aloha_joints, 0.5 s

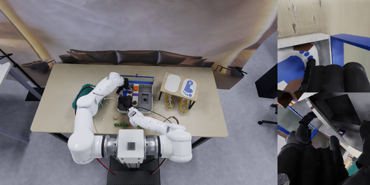R joints -65 -75 15 -74 -90 35 -4, 468 80 59, 49 26 -83, -82 -19 -55, 39, tips -49 -119 198, -28 -166 199, -42 -128 96, -29 -131 86, -8 -124 84. L joints 25 -76 -6 -42 82 -42 -3, 592 116 62, -5 48 -88, 60 -69 -41, 88, tips -57 91 201, -38 201 196, -28 134 93, -16 135 89, 2 128 78. Camera -147 -24 1279, 49 -2 -87, -2 -100 1
[0.437, -1.326, -0.102, -0.735, 1.438, -0.726, -0.055, 0.91, -0.057, 0.091, 0.201, -0.038, 0.201, 0.196, -0.028, 0.134, 0.093, -0.016, 0.135, 0.089, 0.002, 0.128, 0.078, -1.130, -1.301, 0.269, -1.295, -1.575, 0.617, -0.073, 0.42, -0.049, -0.119, 0.198, -0.028, -0.166, 0.199, -0.042, -0.128, 0.096, -0.029, -0.131, 0.086, -0.008, -0.124, 0.084]

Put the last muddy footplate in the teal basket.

[0.437, -1.326, -0.102, -0.735, 1.438, -0.726, -0.055, 0.92, -0.056, 0.092, 0.202, -0.037, 0.201, 0.196, -0.028, 0.134, 0.093, -0.016, 0.135, 0.089, 0.002, 0.128, 0.078, -1.120, -1.314, 0.279, -1.260, -1.561, 0.605, -0.095, 0.38, -0.049, -0.119, 0.199, -0.028, -0.166, 0.199, -0.042, -0.128, 0.096, -0.029, -0.131, 0.086, -0.008, -0.124, 0.083]
